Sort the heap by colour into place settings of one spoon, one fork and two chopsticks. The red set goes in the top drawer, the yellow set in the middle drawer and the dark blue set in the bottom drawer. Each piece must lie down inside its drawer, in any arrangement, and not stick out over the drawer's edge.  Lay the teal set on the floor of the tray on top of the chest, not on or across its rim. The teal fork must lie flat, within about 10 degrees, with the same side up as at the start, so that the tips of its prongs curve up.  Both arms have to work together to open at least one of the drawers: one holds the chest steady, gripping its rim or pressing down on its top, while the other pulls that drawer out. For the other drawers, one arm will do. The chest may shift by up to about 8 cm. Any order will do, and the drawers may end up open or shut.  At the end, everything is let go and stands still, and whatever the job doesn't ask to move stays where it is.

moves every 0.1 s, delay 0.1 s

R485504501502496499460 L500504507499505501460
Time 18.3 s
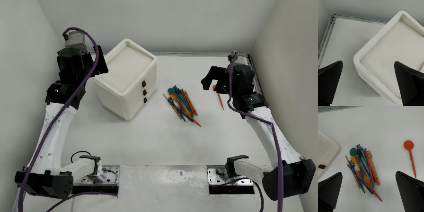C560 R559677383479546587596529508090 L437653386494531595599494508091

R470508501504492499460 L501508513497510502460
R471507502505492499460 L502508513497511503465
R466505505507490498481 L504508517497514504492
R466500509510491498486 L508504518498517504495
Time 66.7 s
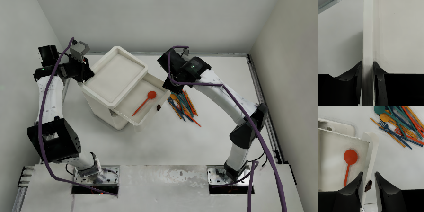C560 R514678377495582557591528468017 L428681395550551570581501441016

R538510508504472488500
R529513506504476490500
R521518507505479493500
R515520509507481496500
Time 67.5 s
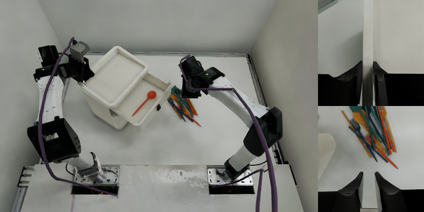C560 R532697377493585552600508501017 L428681395550551570581501441016

R510524511509488501500
R508517510508490501500
R507517513509490502500
R505517514509489502500
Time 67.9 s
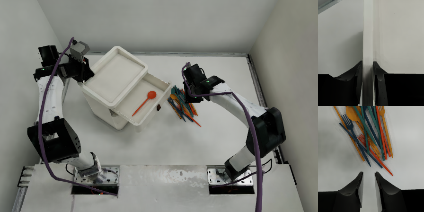C560 R536708377490585551599506509017 L428681395550551570581501441016

R508525513509489501500
R507517512508491501500
R507518513508491502500
R505518514508491502500
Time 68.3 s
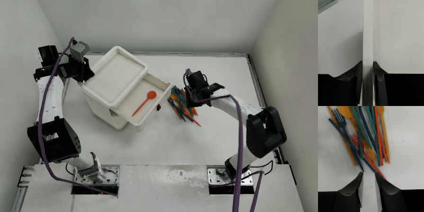C560 R539718377488585551598504517017 L428681395550551570581501441016

R508522513508492501500
R507522511506492500500
R503516511506493501500
R503512511506495502500
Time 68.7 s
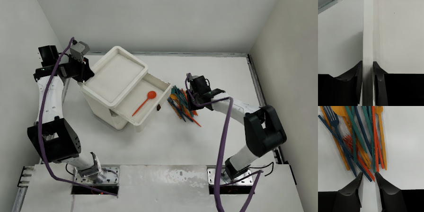C560 R542726378485584552597503522017 L428681395550551570581501441016

R503510510506496502500
R504509509505497502500
R503508508504497501500
R503507507504497501500
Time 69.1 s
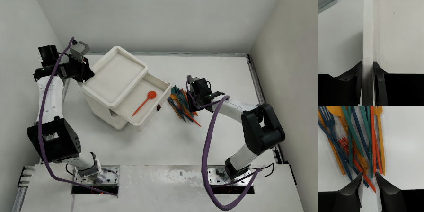C560 R544730379483583554597503525017 L428681395550551570581501441016

R503507506503497501500
R504508506503498501500
R504507506503498501500
R503505505503498501500
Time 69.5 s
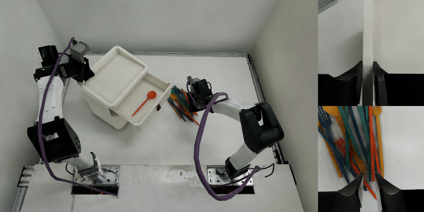C560 R545732380483583554597503526017 L428681395550551570581501441016

R501502504503498501500
R500500504503498501500
R501500504503499501500
R501500503
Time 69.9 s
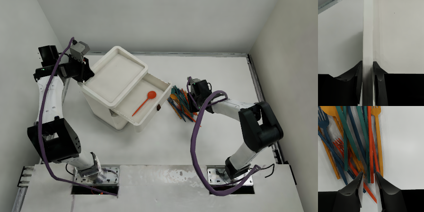C560 R545733380483582554597503526017 L428681395550551570581501441016

R501500503
R501500502
R501499503
R500498502
